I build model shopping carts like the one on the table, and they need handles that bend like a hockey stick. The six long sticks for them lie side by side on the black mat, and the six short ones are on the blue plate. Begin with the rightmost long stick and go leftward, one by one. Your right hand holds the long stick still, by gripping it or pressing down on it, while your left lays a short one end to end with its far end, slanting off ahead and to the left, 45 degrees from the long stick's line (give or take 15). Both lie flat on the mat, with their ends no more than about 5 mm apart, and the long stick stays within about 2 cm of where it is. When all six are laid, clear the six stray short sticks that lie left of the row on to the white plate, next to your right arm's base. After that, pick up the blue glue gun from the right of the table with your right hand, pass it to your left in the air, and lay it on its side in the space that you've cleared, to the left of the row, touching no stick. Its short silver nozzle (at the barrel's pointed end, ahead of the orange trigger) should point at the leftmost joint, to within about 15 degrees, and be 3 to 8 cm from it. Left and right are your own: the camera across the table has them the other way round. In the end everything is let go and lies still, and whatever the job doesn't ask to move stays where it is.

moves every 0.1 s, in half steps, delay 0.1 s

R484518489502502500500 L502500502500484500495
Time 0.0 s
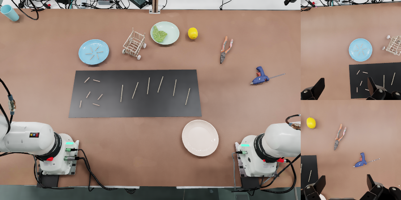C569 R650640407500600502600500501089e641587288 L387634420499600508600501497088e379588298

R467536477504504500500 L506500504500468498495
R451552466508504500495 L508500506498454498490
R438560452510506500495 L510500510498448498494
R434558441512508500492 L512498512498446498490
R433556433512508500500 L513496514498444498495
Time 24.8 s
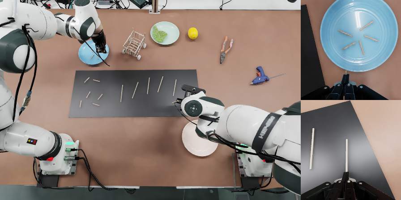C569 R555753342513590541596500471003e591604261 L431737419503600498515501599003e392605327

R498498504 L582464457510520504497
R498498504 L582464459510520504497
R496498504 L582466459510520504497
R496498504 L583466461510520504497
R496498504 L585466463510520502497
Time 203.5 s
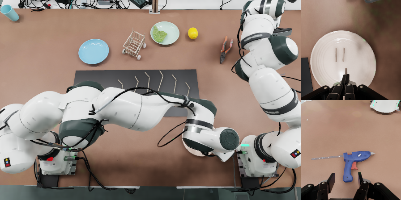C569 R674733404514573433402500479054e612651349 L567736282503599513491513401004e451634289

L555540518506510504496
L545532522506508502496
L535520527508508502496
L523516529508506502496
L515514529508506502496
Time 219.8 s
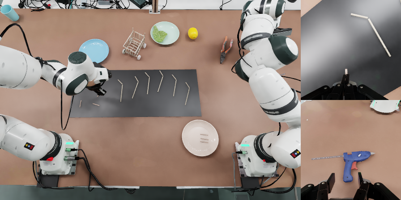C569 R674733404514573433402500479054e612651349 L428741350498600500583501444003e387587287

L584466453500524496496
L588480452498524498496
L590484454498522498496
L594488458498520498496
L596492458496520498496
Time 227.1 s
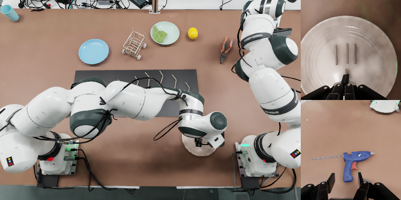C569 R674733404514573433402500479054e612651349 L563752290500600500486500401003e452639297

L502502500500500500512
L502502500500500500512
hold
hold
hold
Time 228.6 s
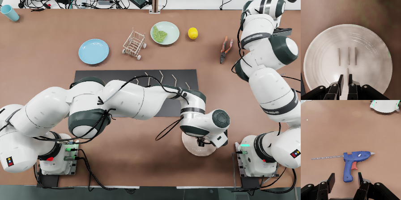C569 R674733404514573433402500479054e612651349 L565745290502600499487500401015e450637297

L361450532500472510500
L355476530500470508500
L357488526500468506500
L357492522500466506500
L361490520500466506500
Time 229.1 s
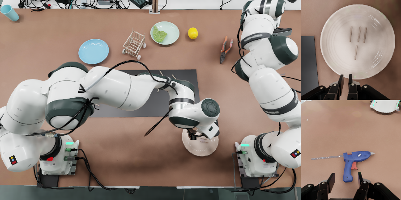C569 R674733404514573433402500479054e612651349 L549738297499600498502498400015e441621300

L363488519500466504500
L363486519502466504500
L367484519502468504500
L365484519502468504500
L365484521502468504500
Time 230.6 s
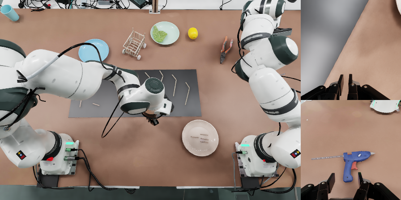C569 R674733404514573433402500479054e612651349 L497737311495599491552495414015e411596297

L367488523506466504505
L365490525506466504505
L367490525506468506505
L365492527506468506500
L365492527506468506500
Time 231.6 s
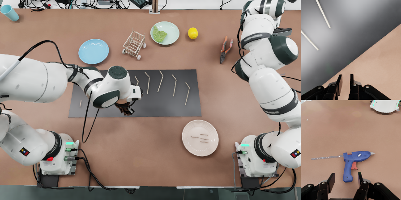C569 R674733404514573433402500479054e612651349 L463737321494599487579497439020e395588286

L365492525506472506500
L369492523506472506500
L369494521504470506500
L367494519504470504500
L369494517504470504500
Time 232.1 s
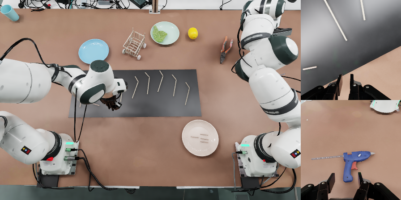C569 R674733404514573433402500479054e612651349 L446736327494599486589499454020e388586280

L368494515504472506500
L368492515502470506500
L372492513502472506500
L368492511502472506500
L366494509502472508500
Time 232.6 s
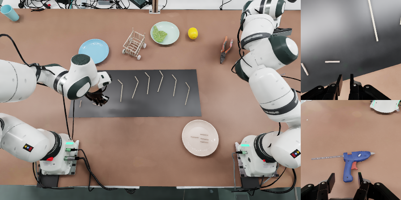C569 R674733404514573433402500479054e612651349 L429736333496599485596499471020e383586276

L368494505500474508500
L368500505500474510500
L370506505500474510500
L374510503500474510500
L394528496500480508500
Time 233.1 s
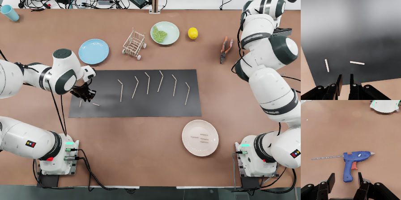C569 R674733404514573433402500479054e612651349 L411737339497599484599501488020e380585275

L414540491500488506500
L433548487502496506500
L447552482
L455550482
L461542482
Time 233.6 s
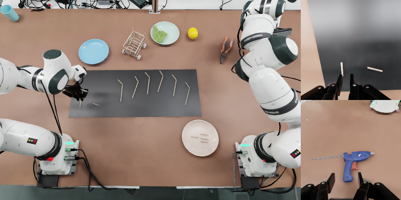C569 R674733404514573433402500479054e612651349 L400741341497599485600502495020e380585279

L465538481
L471534481
L473532481
L475528481
L475528481
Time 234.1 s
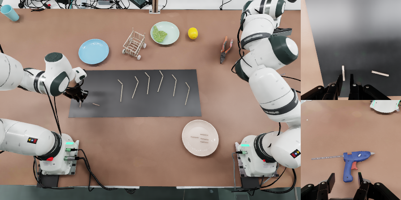C569 R674733404514573433402500479054e612651349 L399746341497599485600502495020e381586285

L475526481
L475522483
L477518483
L477514483
L477510483
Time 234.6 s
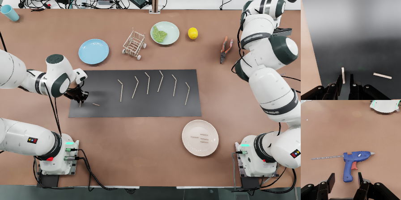C569 R674733404514573433402500479054e612651349 L399749341497599485600502495020e382586289

L477508485
L477508485
L481508483
L487506484
L494504488
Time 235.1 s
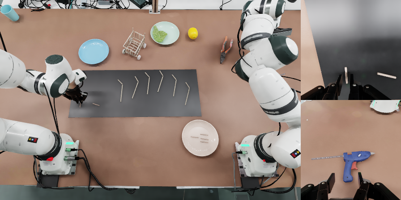C569 R674733404514573433402500479054e612651349 L396750340496599484600503494020e382587289

L498502494
L502498498
hold
hold
hold
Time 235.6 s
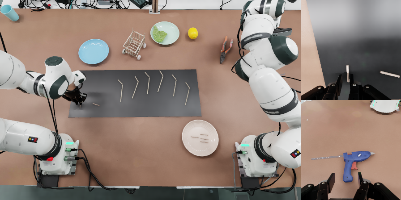C569 R674733404514573433402500479054e612651349 L395750339495599484600504494020e382587289

hold
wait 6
L500500502
L500504502500498500500
L500510502
L500514502
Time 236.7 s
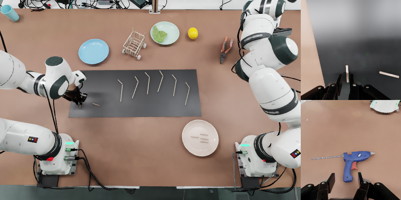C569 R674733404514573433402500479054e612651349 L396750339495599484600504495020e382587289

L500518500
L500520498
L500522496498498500494
L500524494496498500494
L498524494496498500495
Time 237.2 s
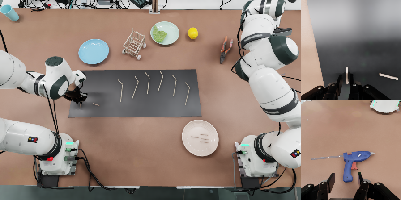C569 R674733404514573433402500479054e612651349 L396751340495599485600504496017e382587290

L498524494
L498520496
L498518496
L498518496
L498516498
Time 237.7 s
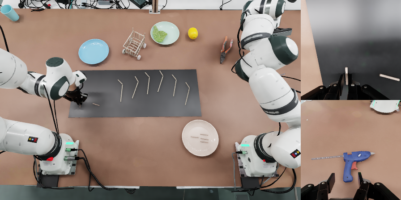C569 R674733404514573433402500479054e612651349 L396752339495599485600504496015e382587292

L498516498
L498512500
L498506504
L498502506
L500500500
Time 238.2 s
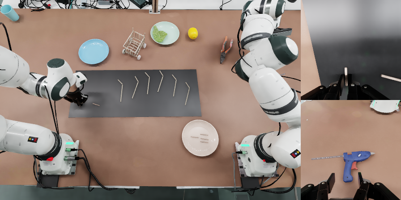C569 R674733404514573433402500479054e612651349 L396754338495599484600504496015e383588294

hold
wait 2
L500500500500500500485
L500500500500500500485
L500500500500500500486
hold
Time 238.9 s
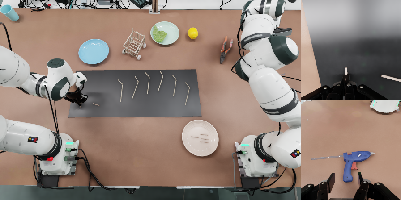C569 R674733404514573433402500479054e612651349 L396754338495599484600504496003e383588294

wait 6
L500472500
L500446500
L504418500
L510394498
L532388491504506498496
L553392480506510498496
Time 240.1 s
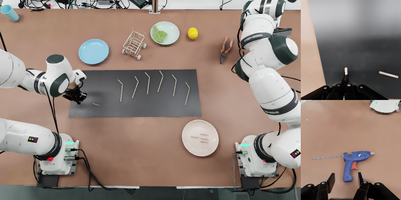C569 R674733404514573433402500479054e612651349 L396748339494598482600505496003e382586288

L577416469506520498496
L591442462504524498496
L596464458502526498496
L598476458500526498496
L598480460500526498496
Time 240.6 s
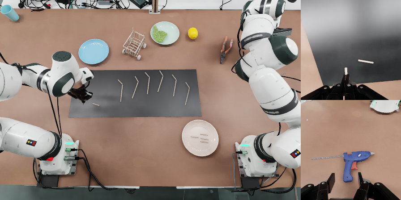C569 R674733404514573433402500479054e612651349 L409738337491599486598506484003e381586273

L601482462498526498496
L601484462498526498496
L603488462496526498496
L605492462496526498496
L605494462494526498496
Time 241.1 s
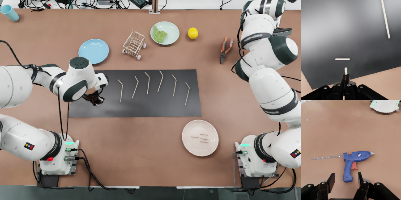C569 R674733404514573433402500479054e612651349 L425736332489599490594507466003e383586272

L605496462494526500496
L605496462494526500496
L603496462494526500496
L599496464494526502496
L597496466496528504496
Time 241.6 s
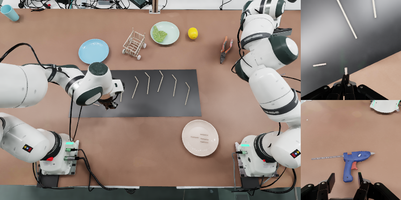C569 R674733404514573433402500479054e612651349 L443736327489599492587506451003e388586278

L595494468496528504496
L597494466496528504496
L595494466496528504496
L595494466498528504496
L595494466498528504496
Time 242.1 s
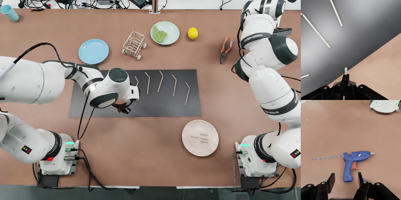C569 R674733404514573433402500479054e612651349 L461736323487599494577506437003e395588285

L595494466498528506496
L593494466498528506496
L595494468498528506496
L595494468498530506496
L595492468498530506496
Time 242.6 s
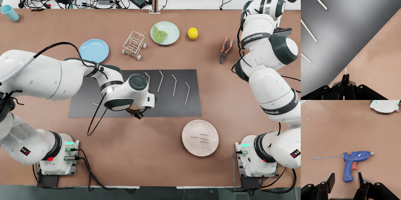C569 R674733404514573433402500479054e612651349 L478736318486599497565507424003e403591293

L595492468498528506496
L595492468500528506496
L595492468500528506496
L595492466500528506496
L595492466500528506496
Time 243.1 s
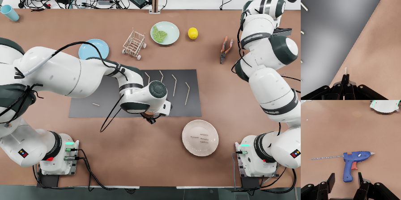C569 R674733404514573433402500479054e612651349 L495737314485599500551508414003e412597299

L597490466500530506496
L597490466500530506496
L597490466500532506496
L597488468500532506496
L597488468498534506496
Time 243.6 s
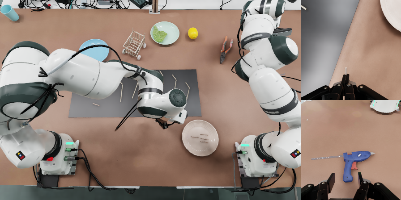C569 R674733404514573433402500479054e612651349 L512737309485599504537509408003e422605303

L597488468498536506496
L597488470500536506496
L597488470500536506496
L599488468500536506496
L599486468500536506496
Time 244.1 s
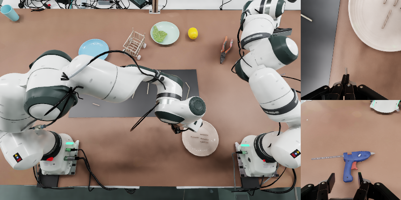C569 R674733404514573433402500479054e612651349 L529737305485599507520510403003e433614304

L601486468500536504496
L601486468500536504496
L601486466500536506496
L601486466500536506496
L601490464500534506496
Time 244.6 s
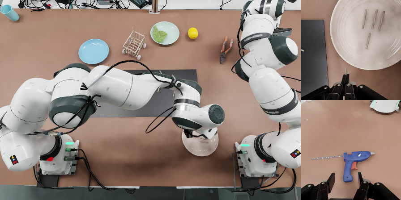C569 R674733404514573433402500479054e612651349 L545738301486598510503511401003e444627301

L595494464500532504496
L575494469500526504496
L559502472500520504496
L545506476498514504496
L539504478498512502496
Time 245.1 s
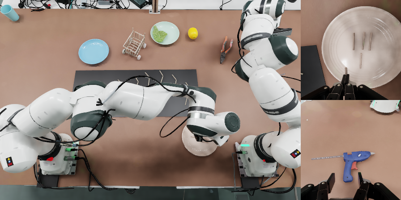C569 R674733404514573433402500479054e612651349 L559741298486598513491512401003e453642295

L533502479498512502496
L525492479500510502496
L517488479500510502496
L511486478500510502496
L507486478500512502496
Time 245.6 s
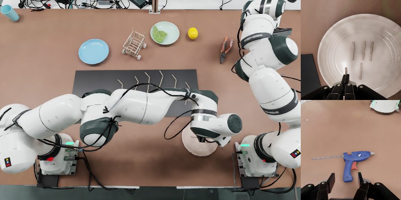C569 R674733404514573433402500479054e612651349 L563747298486598512491511401003e456651292

L505484480500512504496
L505486480500512502496
L507486480500512502496
L505482478500512502496
L507478478500512502496
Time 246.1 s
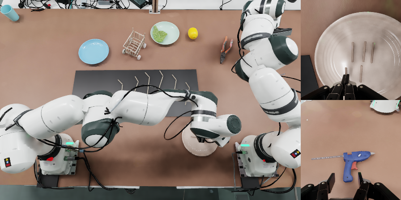C569 R674733404514573433402500479054e612651349 L562749298485598512491511401003e457653291

L509474478500512500496
L509472478500512500496
L509472478500512500496
L509472478500512500496
L507474480500510500496
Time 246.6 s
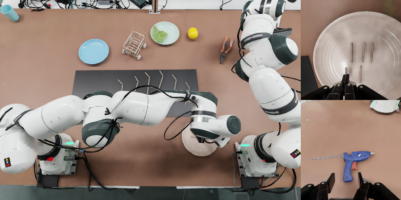C569 R674733404514573433402500479054e612651349 L563749297486598513489511401003e457654291

L501478486500506502496
L496484496
L494490502
L494496504
L494500502
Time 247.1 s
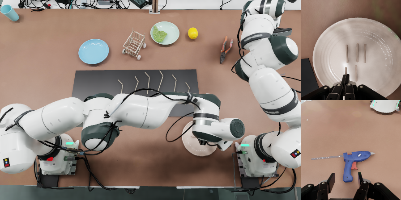C569 R674733404514573433402500479054e612651349 L564746295486598514485512402003e457654289

L496500500
L496500496
L496500496
L496500496
L498500496
hold
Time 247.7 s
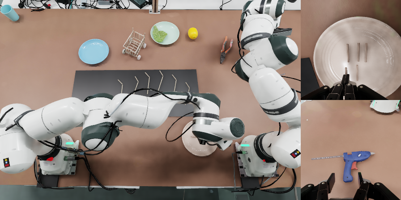C569 R674733404514573433402500479054e612651349 L564746295485598514486512402003e457654289

hold
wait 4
L498508500
L498518500
L496524500
L498530500
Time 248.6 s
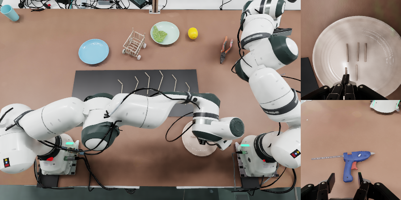C569 R674733404514573433402500479054e612651349 L563747295485598513486511402003e457654289

L502528502
L506528502
L510524500
L512522500
L514520497498500496514
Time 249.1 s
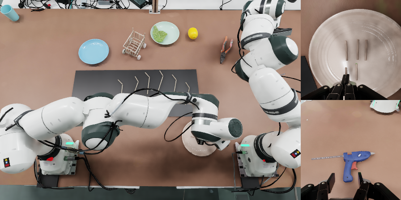C569 R674733404514573433402500479054e612651349 L562749295483598513485511402003e457654289

L514520499498500494512
L512518500498498496512
L510514500
L506508500
L506500500
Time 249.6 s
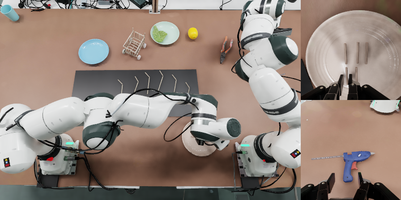C569 R674733404514573433402500479054e612651349 L562752295485598513486510402015e457655290

L506496500
L506494498
L504496496
L502500496
L500502494
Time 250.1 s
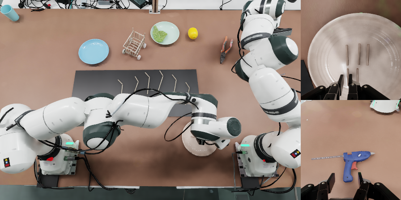C569 R674733404514573433402500479054e612651349 L564751296486598512486510401015e457655290

L496462496
L492420500
L464406509
L437404521500504502500
L417420525
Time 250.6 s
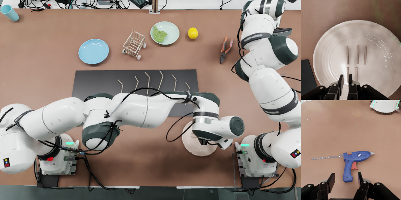C569 R674733404514573433402500479054e612651349 L565745295487599511487510401015e456652290

L389448530500504502500
L373472533500504502500
L365488529
L355494530500502502500
L353492528500502502500
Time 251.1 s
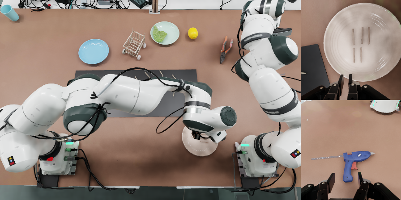C569 R674733404514573433402500479054e612651349 L554737300488599510484508402015e448634299

L357490526500502500500
L355488528
L355488528500504500500
L359488528
L357488528500506500500
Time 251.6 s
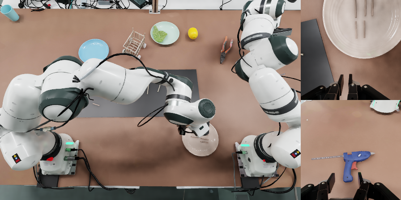C569 R674733404514573433402500479054e612651349 L537738305489599507484505402015e437619305

L357488530500508498500
L359490528500508498500
L357490530502506498500
L355490530502506500500
L359490528502506500500
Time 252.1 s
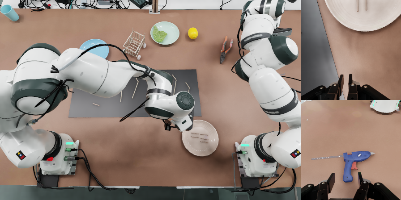C569 R674733404514573433402500479054e612651349 L520738310491599505481503402015e425608307

L357490530502506500500
L355490530502506500500
L359490530502506500500
L357492532502506498505
L355492532502506498505
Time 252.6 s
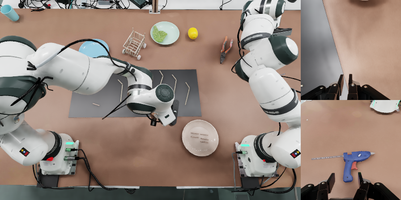C569 R674733404514573433402500479054e612651349 L502737315492600502479500402016e413599304

L357492532504506500505
L353494532506506500500
L353494532506506500500
L357494530506504500500
L353494534506504500500
